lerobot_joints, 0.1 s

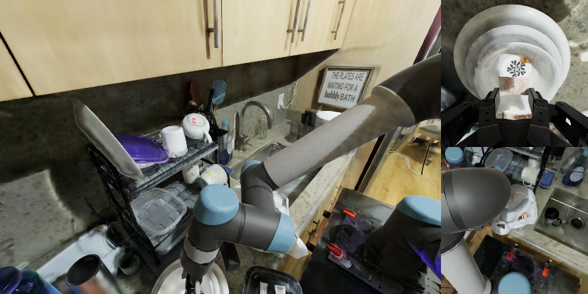R joints -143 -66 106 -147 -84 162, 414 512 276, 17 25 -95, -83 56 0, 40. Camera 207 602 800, 57 -64 -51, -75 -66 -3
{"j1.pos": -142.9, "j2.pos": -66.2, "j3.pos": 106.4, "j4.pos": -147.2, "j5.pos": -84.3, "j6.pos": 161.9, "grip.pos": 47}

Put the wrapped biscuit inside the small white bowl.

{"j1.pos": -141.4, "j2.pos": -58.7, "j3.pos": 105.5, "j4.pos": -154.0, "j5.pos": -84.8, "j6.pos": 163.2, "grip.pos": 47}
